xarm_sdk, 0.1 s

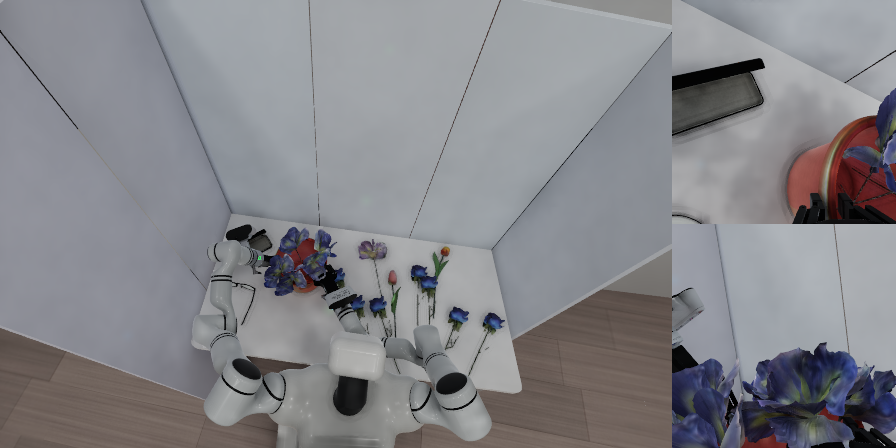R 454 107 186, 86 50 -12, 49 -86 -12, 39. L 473 270 157, 35 -31 -89, 16 -91 38, 21. Camera -92 32 1361, 53 2 -85, 5 -100 1
right.set_servo_cartesian([454.2, 107.4, 185.6, -135.2, -80.1, -14.9])
right.set_gripper_position(530)
left.set_servo_cartesian([473.2, 270.1, 157.3, 156.6, -15.4, 16.4])
left.set_gripper_position(288)

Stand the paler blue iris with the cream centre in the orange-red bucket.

right.set_servo_cartesian([431.3, 95.7, 179.1, -141.7, -78.7, -8.4])
right.set_gripper_position(546)
left.set_servo_cartesian([473.2, 270.1, 157.3, 156.7, -15.4, 16.4])
left.set_gripper_position(0)
